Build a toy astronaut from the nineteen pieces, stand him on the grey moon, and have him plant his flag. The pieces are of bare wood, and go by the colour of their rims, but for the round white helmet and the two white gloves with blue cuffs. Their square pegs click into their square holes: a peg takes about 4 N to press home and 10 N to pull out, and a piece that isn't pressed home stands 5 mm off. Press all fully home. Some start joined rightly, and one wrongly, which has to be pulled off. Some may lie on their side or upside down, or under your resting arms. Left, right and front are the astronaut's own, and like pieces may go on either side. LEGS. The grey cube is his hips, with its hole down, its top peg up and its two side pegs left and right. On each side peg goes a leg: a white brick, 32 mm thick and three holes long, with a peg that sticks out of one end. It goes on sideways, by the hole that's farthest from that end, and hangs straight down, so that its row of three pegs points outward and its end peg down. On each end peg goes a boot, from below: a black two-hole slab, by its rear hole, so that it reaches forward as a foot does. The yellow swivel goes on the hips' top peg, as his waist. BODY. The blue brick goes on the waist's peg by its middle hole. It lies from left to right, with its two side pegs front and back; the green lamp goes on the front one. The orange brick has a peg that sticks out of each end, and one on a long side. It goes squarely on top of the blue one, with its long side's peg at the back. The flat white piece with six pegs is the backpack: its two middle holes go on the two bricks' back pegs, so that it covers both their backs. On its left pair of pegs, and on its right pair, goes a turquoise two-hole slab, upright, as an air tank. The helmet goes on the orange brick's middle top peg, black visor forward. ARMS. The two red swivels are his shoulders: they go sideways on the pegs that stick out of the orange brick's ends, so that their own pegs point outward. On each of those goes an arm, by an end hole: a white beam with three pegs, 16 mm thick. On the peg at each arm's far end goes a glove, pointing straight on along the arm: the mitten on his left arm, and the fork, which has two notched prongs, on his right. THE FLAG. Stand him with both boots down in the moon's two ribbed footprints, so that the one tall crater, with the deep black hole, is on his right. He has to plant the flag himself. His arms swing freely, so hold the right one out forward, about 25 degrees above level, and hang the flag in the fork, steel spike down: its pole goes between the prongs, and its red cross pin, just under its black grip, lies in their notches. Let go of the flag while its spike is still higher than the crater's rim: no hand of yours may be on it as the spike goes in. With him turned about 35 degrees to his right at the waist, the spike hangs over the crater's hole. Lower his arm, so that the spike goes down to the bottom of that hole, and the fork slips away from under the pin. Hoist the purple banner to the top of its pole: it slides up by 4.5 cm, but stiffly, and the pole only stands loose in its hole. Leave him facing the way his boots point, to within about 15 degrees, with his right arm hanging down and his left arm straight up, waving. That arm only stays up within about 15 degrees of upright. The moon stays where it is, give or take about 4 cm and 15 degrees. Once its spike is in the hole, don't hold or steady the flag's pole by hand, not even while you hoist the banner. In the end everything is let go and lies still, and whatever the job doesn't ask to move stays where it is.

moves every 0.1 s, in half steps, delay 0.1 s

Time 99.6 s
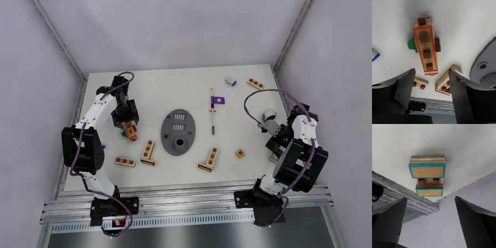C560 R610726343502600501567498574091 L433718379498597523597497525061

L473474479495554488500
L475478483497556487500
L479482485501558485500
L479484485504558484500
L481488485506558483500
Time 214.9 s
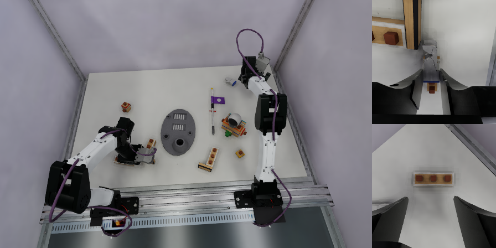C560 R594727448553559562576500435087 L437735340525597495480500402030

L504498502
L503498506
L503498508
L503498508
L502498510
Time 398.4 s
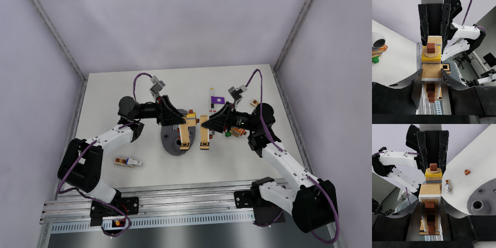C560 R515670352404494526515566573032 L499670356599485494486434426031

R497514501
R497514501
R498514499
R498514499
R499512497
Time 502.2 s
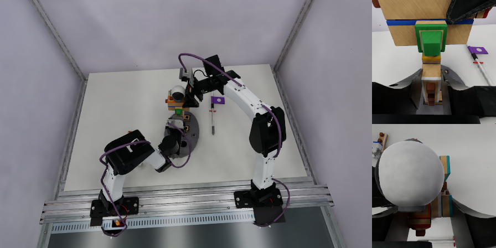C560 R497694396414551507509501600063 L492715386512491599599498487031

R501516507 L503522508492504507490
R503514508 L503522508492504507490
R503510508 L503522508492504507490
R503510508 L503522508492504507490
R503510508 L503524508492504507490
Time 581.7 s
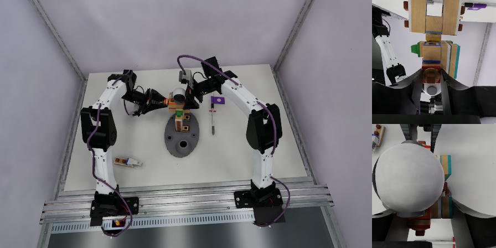C560 R497701397416553504507503600063 L478700393584553490507506600031

R467476490507490513490 L533502488514508491490
R471478492505490512490 L531502489515506492490
R479482493504494509490 L522502491506506497490
R483486494503496508490 L519504494502506496490
R488488496502498505490 L516506495498506499490
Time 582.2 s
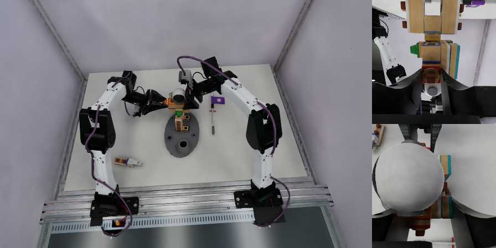C560 R497700397416553504506502600063 L478700393585552494506502600031

R493492496500498504490 L513506497496506500490
R496494498499500502490 L509506500496506500490
R501498498497502501490 L506508501493504501490
R503498499 L506508501493504501490
L506508501494504499490
L506508501494504499490
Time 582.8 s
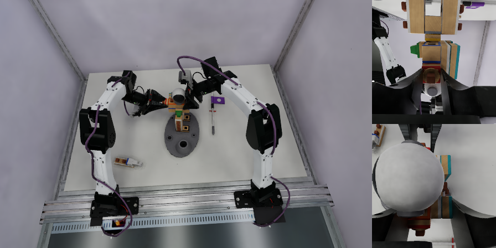C560 R497700397415553504506502600063 L478700393584553494506503600031

R503498499 L506508501495504497490
R503498499 L506508501495504497490
R503498499 L506510501495504497490
L506508501495504497490
L506508501
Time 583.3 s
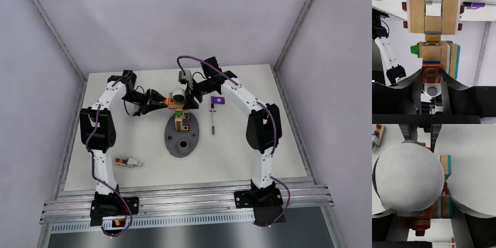C560 R497700397415553504506502600063 L478700393584554493506503600031

L506508501
L505508498
L504508500
L503508499
L503508499
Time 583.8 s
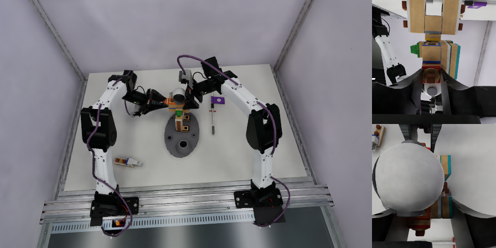C560 R497701397416553504507503600063 L479700393585552491507505600031

L503508499
L503508499
L503508499
L503508499
L503508499
L503508499
L503506499
L499508493496502503521
L496510487495504502521
L479500489495504502520
L463486497
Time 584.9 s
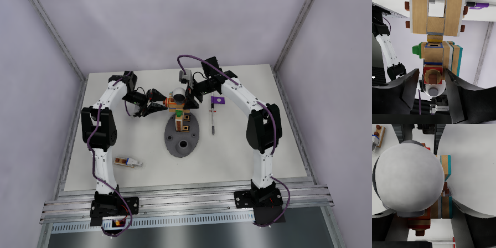C560 R497701397415553504507504600063 L479701392585552489509507599049

L450474506503500504500
L435462516509496505500
L426468512513494509500
L416482506515492515500
L414500496514494521500
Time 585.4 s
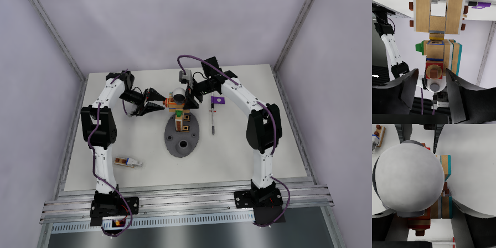C560 R497701397415553504507503600063 L474700393584552487511506599050

L417506486517494524500
L412512475518496530500
L404510468525496533500
L395504468531498536500
L390504468534498538500
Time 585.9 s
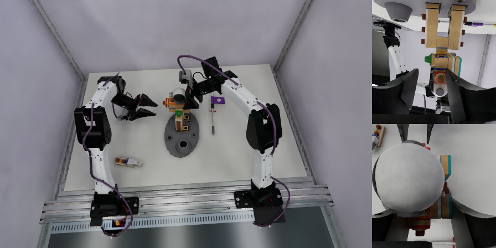C560 R497701397415553504507503600063 L463707388578562488511506599050

L394506470533498537500
L398514463528498537500
L399516459525500538500
L397518456525500540500
L415508472522500532500
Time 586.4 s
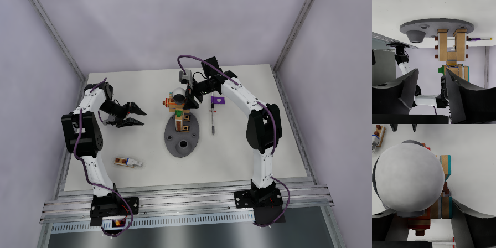C560 R497701397415553504507503600063 L451712381568573493511499599050

L415508468521500533500
L416512463521500533500
L407520450517500536500
L417508464517498532500
L419508465517500533500
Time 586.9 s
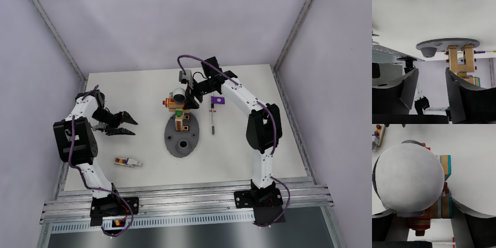C560 R497701397415553504507503600063 L439718370555583495514496599050

L420514459516500535500
L413522442513500536500
L424512456513500531500
L423512458512500533500
L426516455510502532500
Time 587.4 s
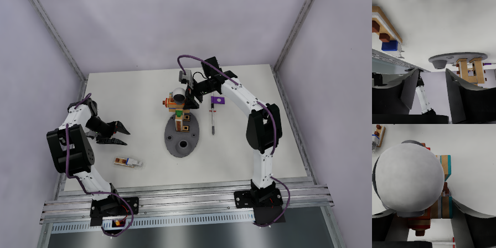C560 R497701397415553504507503600063 L430723361544590496517496598050

L424522443508502533500
L428516452509500531500
L438510459508500529500
L446506465507498526500
L449506467506496523500
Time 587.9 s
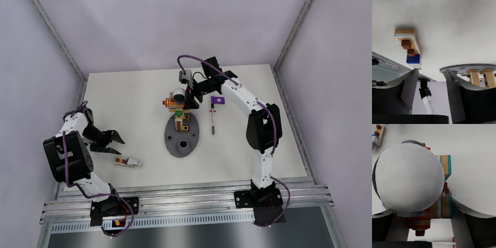C560 R497701397415553504507503600063 L424728352535593495520498598050

L452504471505496521500
L457500475506496519500
L458498481507496517500
L462498482507494517500
L462498482507494517500
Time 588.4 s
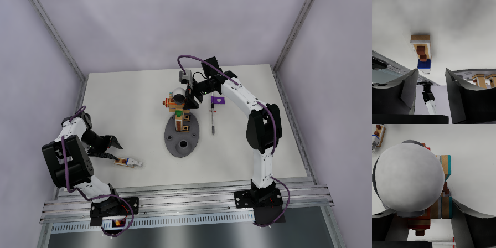C560 R497701397415553504507503600063 L422730346531595493521500598050

L462498482505494516500
L463496485505494516500
L464494491506494514500
L467494494506494514500
L468492497506494514500
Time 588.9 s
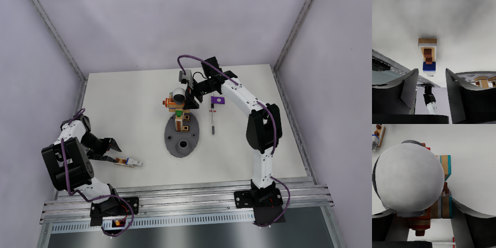C560 R497701397415553504507503600063 L420731344529595493521501598050

L470492498506494514500
L470492498507494513500
L470492498507494513500
L474492498505496512500
L483496498503498508500
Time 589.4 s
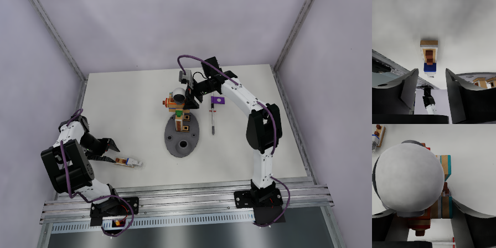C560 R497701397415553504507503600063 L418730344526596496519499598050

L492500498
hold
hold
hold
hold
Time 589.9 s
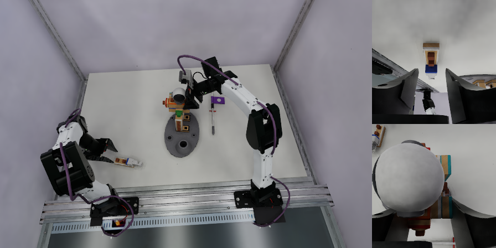C560 R497701397415553504507503600063 L416730343523597497519499598050

hold
L504516502500502496509
L505532503500502491509
L510544503500502491507
L512550502499502493500
L515538506501502494500
L514530507503500495500
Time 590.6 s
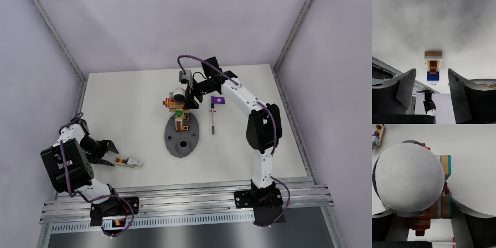C560 R497701397415553504507503600063 L416736342524597495519500598059

L517526506501500494500
L517526502499500493500
L521524499497500492500
L521522499497502492500
L521520499497502492500
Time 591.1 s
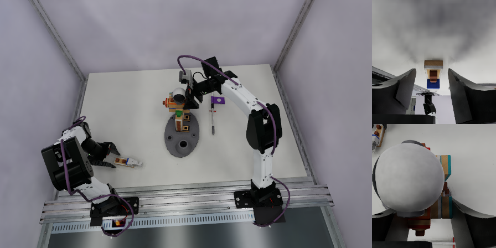C560 R497701397415553504507503600063 L417740342524597496519499598059

L521518499497502492500
L520514501497500492500
L520510501499500493500
L517506502498500495500
L518506500498500495500
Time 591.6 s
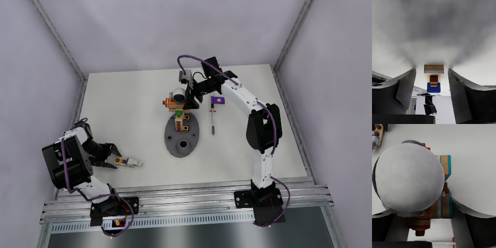C560 R497701397415553504507503600063 L417742342524597496520499598059

L515504501498500495500
L515504501497500494500
L513502500497498494500
L509502500
L504500500
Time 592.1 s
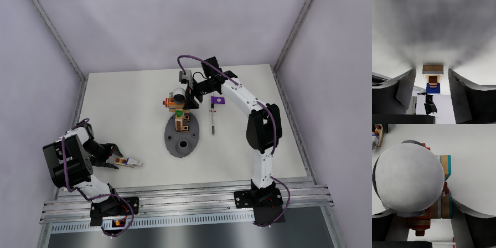C560 R497701397415553504507503600063 L419743342526596495520500598059

hold
L500500500500500500460
L500500500500500500460
L500500500500500500460
L500500500500500500470
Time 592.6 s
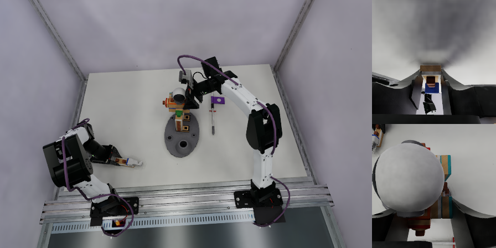C560 R497701397415553504507503600063 L420743342527596495520500598031

L500500500500500500470
L498500499500500500470
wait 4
L504476493496500498490
L508450484493500496490
L504430493496502498490
L496414507505500503490
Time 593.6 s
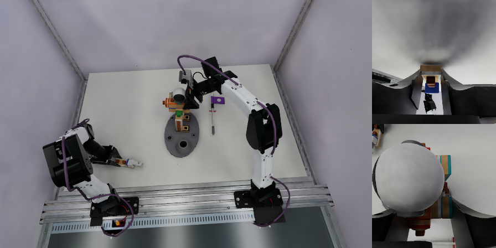C560 R497701397415553504507503600063 L420741340529595492520502598031

L493428514509500505490
L496452507505500503490
L501472498
L501480498
L499482502
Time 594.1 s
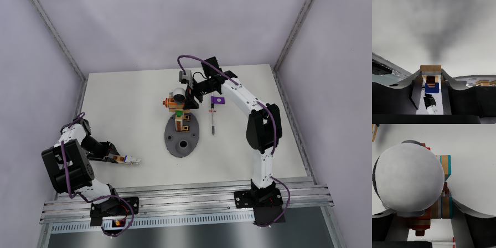C560 R497701397415553504507503600063 L420734341528596494520501598031

L498482504
L497484505
L497488505
L498492504
L499496502
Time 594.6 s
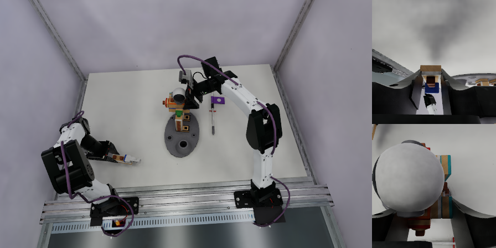C560 R497701397415553504507503600063 L420732342528596494520501598031

hold
hold
R501502489496486498490
R503504481495474497490
R503504481495472497490
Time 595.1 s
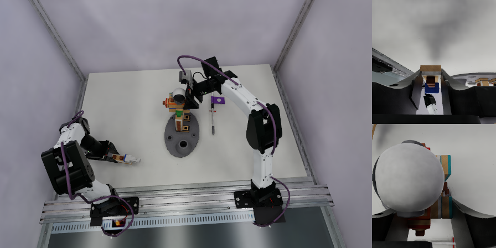C560 R497700397416554503505502600063 L420731342528596494520500598031

R500504491493476501490
R501504498494482503490
R498502504493486505490
R498502508493486505490
R498500512495488506490
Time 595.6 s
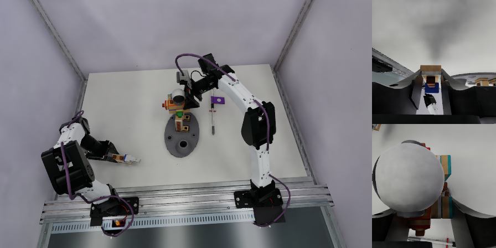C560 R496700396417556494493501600063 L420731342528596494520500598031

R499500511495490506490
R501498507496494507490
R503498506496496507490
R503498506496496507490
R503498506495496506490
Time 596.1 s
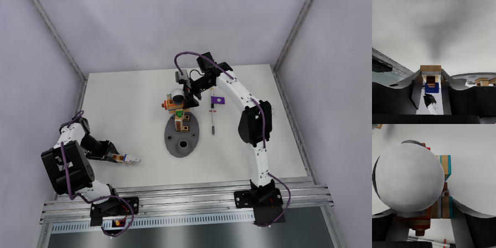C560 R496700397418556491490501599063 L420731342528596494520500598031

R503498506495498506490
R503498506495498506490
R504498505496500507490
R501498503
hold
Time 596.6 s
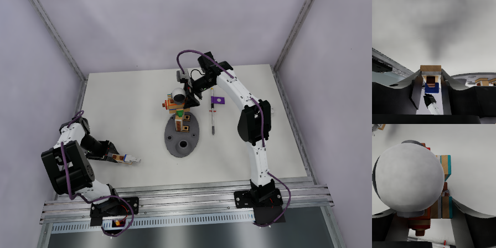C560 R496700398417554489489503599063 L420731342528596494520500598031

R497498501
R497496501
R497496501
R497498501
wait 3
L506496510509514496490
L514490521517526493490
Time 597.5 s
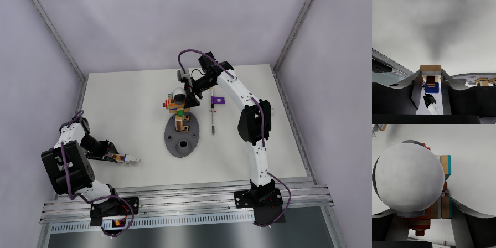C560 R496701398416553488489504599063 L420731342527596495520500598031

L520486531526538489490
L525484535531544484490
L526484536530546482490
L529484535531548480490
L531486536531550480490
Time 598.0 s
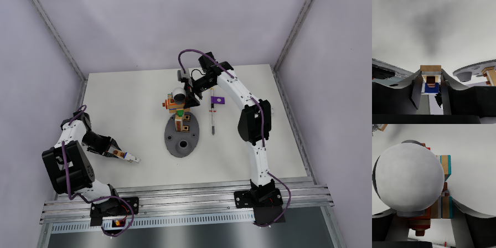C560 R496701398416553488489504599063 L422728347530595503539486591031

L532488534531550480490
L532488534532550481490
L532488534532550481490
L532488534534550482490
L532488534534550482490
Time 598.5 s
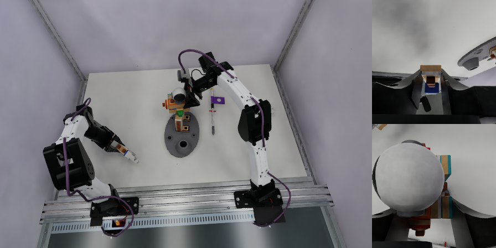C560 R496701398416553488489504599063 L426725353538592509560468573031

L533486537537548481490
L533486537537548481490
L534486538537548481490
L534486538539548482490
L534486538539548482490
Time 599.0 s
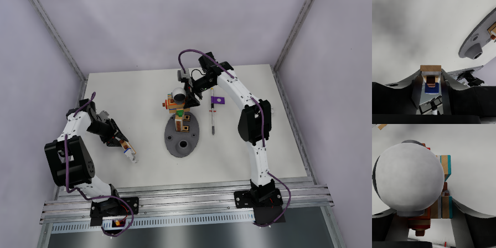C560 R496701398416553488489504599063 L430722359546587515574452547031

L534486538540548483490
L536484539540548483490
L536484539540548483490
L536482539542548484490
L536482539543546482490
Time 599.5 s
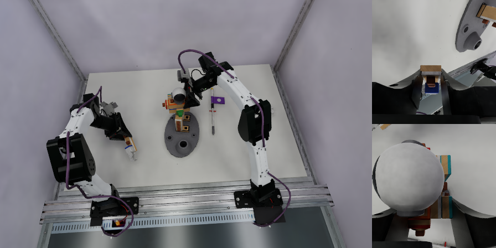C560 R496700398416553489489504599063 L434719365555581520580442515031

L538482540543546482490
L538482540543546482490
L540482541545546483490
L541480539545546483490
L542478540546544481490
